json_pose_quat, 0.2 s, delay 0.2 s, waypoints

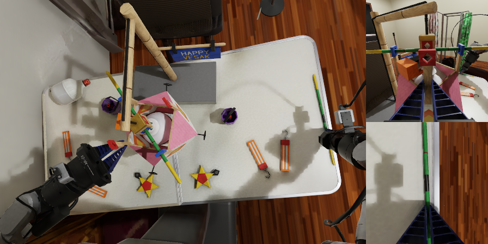R 347 -566 24, 42 6 -90, 14 -99 0, 7. L 290 67 364, 58 -81 2, -81 -58 -1, 14. Camera 284 -201 903, 11 19 -98, 0 -98 -19
{"right": {"position": [0.347, -0.566, 0.024], "rotation": [0.015, -0.973, -0.067, -0.219], "gripper": 0.007}, "left": {"position": [0.290, 0.067, 0.364], "rotation": [0.322, 0.623, -0.322, 0.636], "gripper": 0.014}}

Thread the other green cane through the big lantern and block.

{"right": {"position": [0.347, -0.556, 0.084], "rotation": [-0.005, -0.965, -0.089, -0.246], "gripper": 0.000}, "left": {"position": [0.298, 0.071, 0.364], "rotation": [0.356, 0.603, -0.360, 0.617], "gripper": 0.000}}
